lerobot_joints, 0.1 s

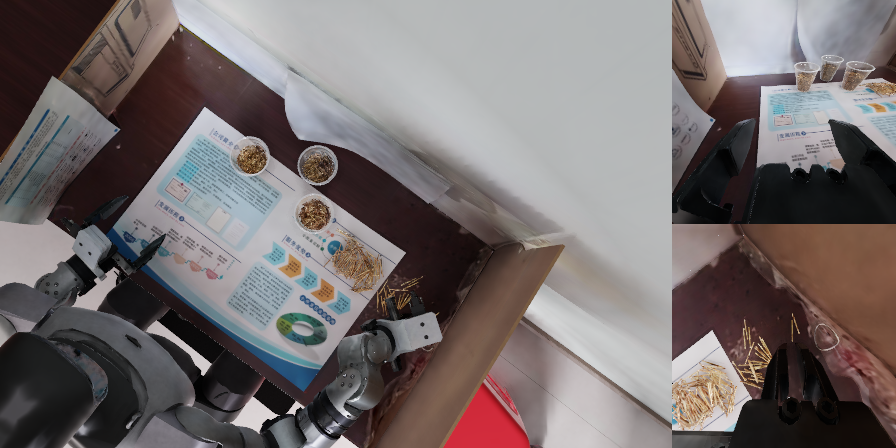R joints -19 -35 -14 6 81 57 -56, 300 -308 23, 49 -28 -83, -57 -82 -6, 9. L joints 52 14 -8 -41 -4 -3 -5, 165 142 76, 94 -14 -30, -15 -99 -1, 81. Camera 288 -172 1187, 5 5 -100, 61 -80 -1
{"right_j1.pos": -19.2, "right_j2.pos": -34.6, "right_j3.pos": -13.8, "right_j4.pos": 5.5, "right_j5.pos": 81.5, "right_j6.pos": 56.6, "right_j7.pos": -55.9, "right_grip.pos": 11, "left_j1.pos": 51.7, "left_j2.pos": 13.7, "left_j3.pos": -8.3, "left_j4.pos": -41.2, "left_j5.pos": -4.0, "left_j6.pos": -3.1, "left_j7.pos": -4.8, "left_grip.pos": 100}

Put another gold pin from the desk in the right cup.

{"right_j1.pos": -19.3, "right_j2.pos": -34.9, "right_j3.pos": -14.0, "right_j4.pos": 5.8, "right_j5.pos": 81.4, "right_j6.pos": 56.5, "right_j7.pos": -55.9, "right_grip.pos": 13, "left_j1.pos": 51.7, "left_j2.pos": 13.7, "left_j3.pos": -8.3, "left_j4.pos": -41.2, "left_j5.pos": -4.0, "left_j6.pos": -3.1, "left_j7.pos": -4.8, "left_grip.pos": 100}
